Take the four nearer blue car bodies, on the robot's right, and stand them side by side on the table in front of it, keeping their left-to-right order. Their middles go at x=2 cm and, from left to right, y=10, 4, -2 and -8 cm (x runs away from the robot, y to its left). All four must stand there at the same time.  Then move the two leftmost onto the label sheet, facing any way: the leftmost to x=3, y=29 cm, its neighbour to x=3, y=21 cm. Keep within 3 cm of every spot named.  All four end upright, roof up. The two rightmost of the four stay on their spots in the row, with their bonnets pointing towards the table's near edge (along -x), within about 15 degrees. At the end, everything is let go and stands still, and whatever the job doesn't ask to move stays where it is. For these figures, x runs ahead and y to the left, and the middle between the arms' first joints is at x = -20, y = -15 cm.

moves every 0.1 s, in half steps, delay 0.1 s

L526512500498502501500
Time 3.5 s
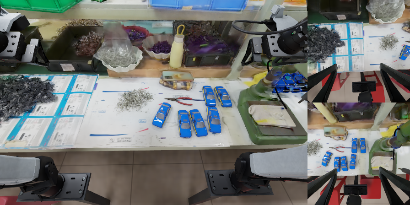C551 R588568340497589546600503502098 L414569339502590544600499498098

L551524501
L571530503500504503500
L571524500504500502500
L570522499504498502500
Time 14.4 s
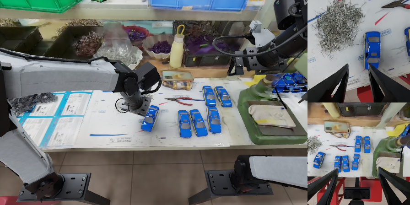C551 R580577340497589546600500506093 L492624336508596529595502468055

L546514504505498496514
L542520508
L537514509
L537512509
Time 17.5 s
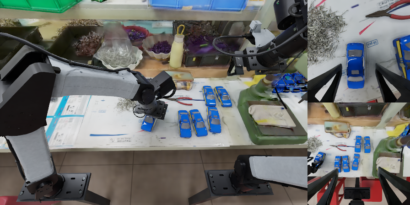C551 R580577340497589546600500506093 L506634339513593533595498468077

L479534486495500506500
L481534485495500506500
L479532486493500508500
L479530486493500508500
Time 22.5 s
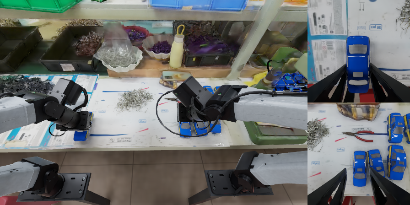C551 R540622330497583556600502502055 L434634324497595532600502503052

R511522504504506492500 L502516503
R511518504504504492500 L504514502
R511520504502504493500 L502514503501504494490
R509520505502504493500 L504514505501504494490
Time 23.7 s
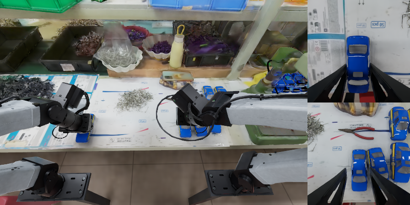C551 R541627330500582557600500500055 L434638324498595533600501502052

hold
hold
hold
hold
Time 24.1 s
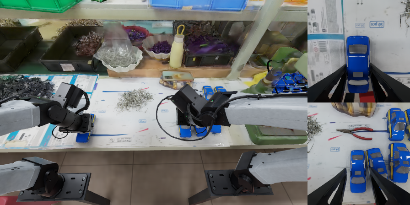C551 R541627331502582557600499499055 L435638324500595532600500501052

hold
R496506498
R496514498
R496516498
R498520497
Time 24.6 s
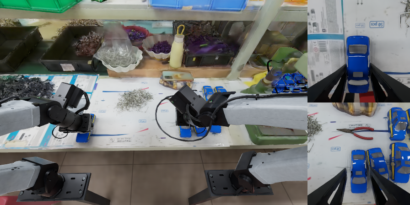C551 R540628331501582557600499499055 L435638324500595532600500501052

R501522494
R502520496500502500500
R502520496
R502520496
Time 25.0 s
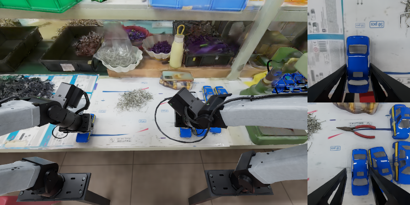C551 R540630331501582558600499499055 L435638324500595533600500501052

R505518496
R505512496
R505508496
R503506498
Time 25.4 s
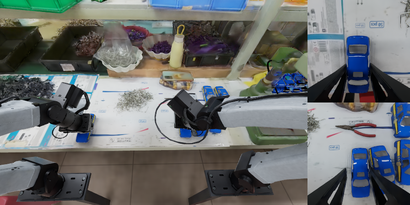C551 R540632330502582558600499499055 L435638324500595533600500501052

R503506498
R503506498
R503506498
R502504499
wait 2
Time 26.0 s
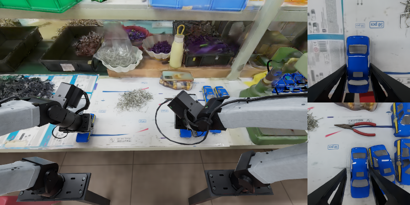C551 R540633330502582558600499499055 L435638324500595533600500501052

hold
L500504500
L500510497
R500500500500500500472 L499508496498500501519
R500500500500500500472 L499506496498500501519
R500500500500500500486 L500502497498500501515
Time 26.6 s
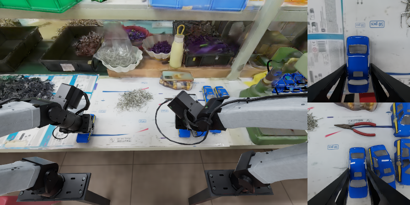C551 R540633330502582558600499498040 L435639324500594533600500501062

R500500500500500500488 L500504497
R500500500500500500488 L500504497
R500500500500500500488 L500504497
R492486506 L502490506
R484472512 L504476515
R467446510 L501440514
R450422511 L499404521
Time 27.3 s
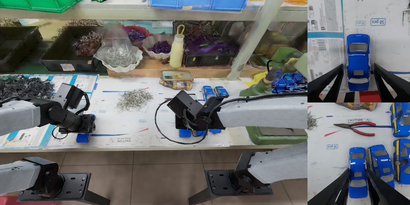C551 R540632330504583556600496499039 L434638323499595530600501501070

R427428514506500508490 L477400523509500498500
R417446514506502508490 L457410523512500496500
R417470507504504505490 L440438514508504497500
R415476505505506504490 L435454510504510499500
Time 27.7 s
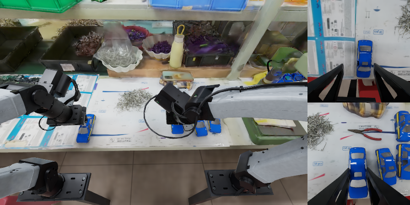C551 R530625330502583555600496501039 L428626324497595531600500507070

R412476505508506507490 L436464509504514499500
R412474508508506507490 L441466508504518499500
R414476506506506508490 L451468508507518499500
R414476506505506506490 L457470510507518499500
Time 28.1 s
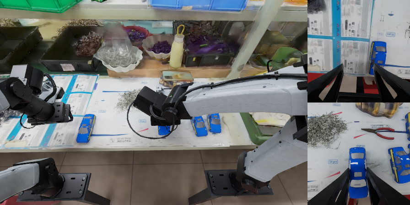C551 R516625329502583556600496502039 L416623324498595530600500509070

R414476506505504506490 L467474510504518499500
R412478505506504505490 L473474511504516499500
R412478505506504505490 L480478510504514499500
R412478505506502505490 L483478511504512499500
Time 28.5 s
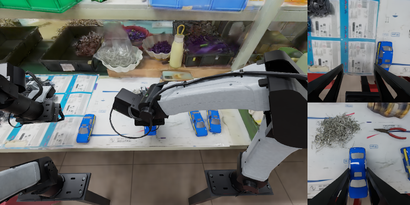C551 R502624328502583556600496501039 L409621324499595531600499506070

R412478505505502506490 L490480510503510500500
R412478505505502506490 L496482511503508500500
R411480503505502504490 L500484510504508499500
R413480502505502504490 L500484510503506498500
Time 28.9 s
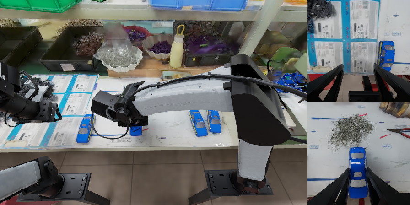C551 R488624328501583556600497502039 L408620324499595531600500504070

R413482502505502504490 L500484510
R413480502505502506490 L500484510
R411482503505502506490 L500488510
R413482502505502506490 L501494504
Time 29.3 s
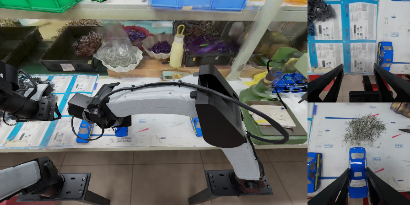C551 R474623327501583556600497502039 L408619325500595532600499502070

R414486504504502505490
R420490501505502504490
R441490503505502506490
R455502504507502509490
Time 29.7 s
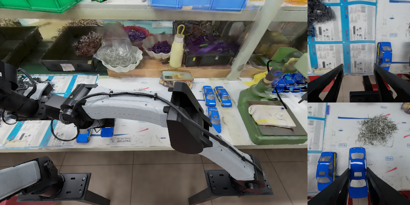C551 R461624326501583556600497503039 L408618325501594533600498501070

R466506506507502509490
R471508505507502509490
R471510505507502509490
R480500503506502508490
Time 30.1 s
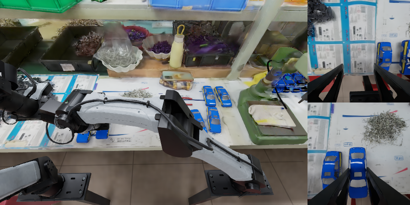C551 R456627326499582557600500502039 L408618325501594533600498501070

R486492505505502506490
R488492507504500505490
R491498507
R491504507504500502490
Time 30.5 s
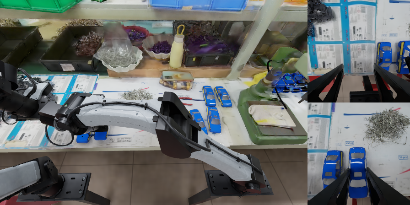C551 R454628326498581558600502502039 L408618325501594533600498501070

R495506506
R498512507
R495512506
R495508506503500498490
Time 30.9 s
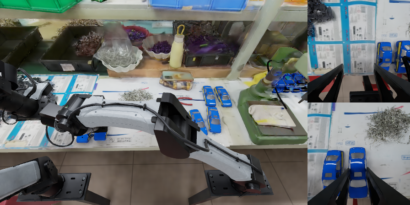C551 R454630326498581558600502502039 L408618325501594533600498501070

R496504505
R498498507
R496488505
R496486505
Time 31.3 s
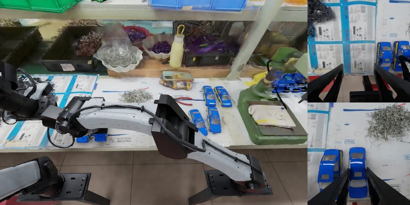C551 R454633326498582558600501502039 L408618325501594533600498501070

R495486506
R496490505
R500496503
hold
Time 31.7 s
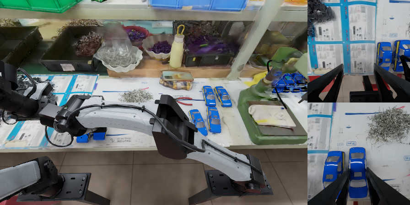C551 R453631327497581559600502502039 L408618325501594533600498501070

hold
hold
hold
hold
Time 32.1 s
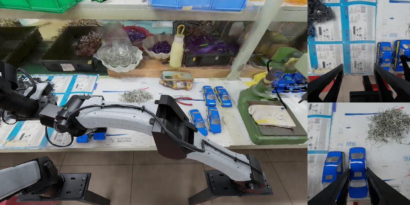C551 R453631327498580559600502502039 L408618325501594533600498501070

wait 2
R500504500
R503510500499500498490
R504510499498500497527
R506510498498500497527
R503508500499500498518
R503508500
